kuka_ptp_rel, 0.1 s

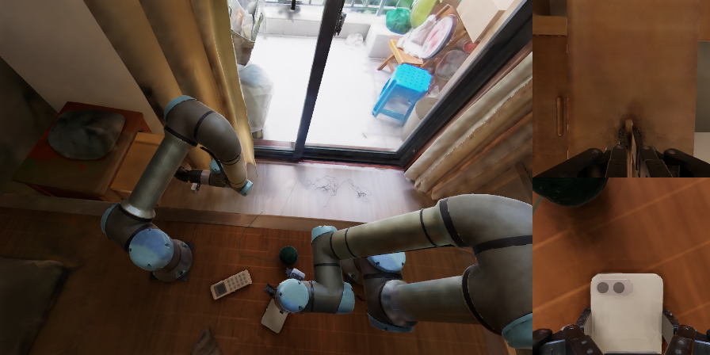R joints 179 -95 148 -144 -90 -62, -128 -57 366, 0 0 -100, -47 -88 0, 72. L joints 55 -27 112 -84 -28 -90, 450 497 232, 12 99 1, -1 -1 100, 8. Camera -163 21 1349, 47 -1 -88, 1 -100 2

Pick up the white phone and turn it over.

R: GRIP(31.4)
L: PTP_REL {A1 -0.31, A2 0.00, A3 -0.04, A4 0.03, A5 -0.32, A6 0.00}
L: GRIP(0.1)
